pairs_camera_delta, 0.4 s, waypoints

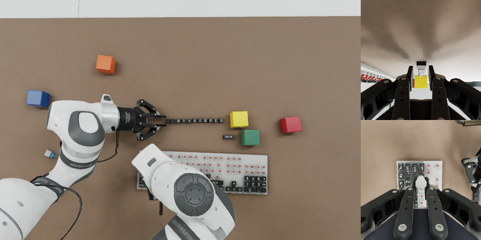R -91 153 731, -34 9 94, 4 -99 11, 15. L -63 4 846, 82 5 58, -2 -99 11, 27. Camera 867, 0 -11 -99

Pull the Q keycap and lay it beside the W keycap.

R: position x=-2 y=-1 z=+3 rotation rx=+0.3 ry=-0.3 rz=+0.0 grip=-15 | L: position x=-41 y=+44 z=-41 rotation rx=-0.9 ry=+0.5 rz=+0.9 grip=+1
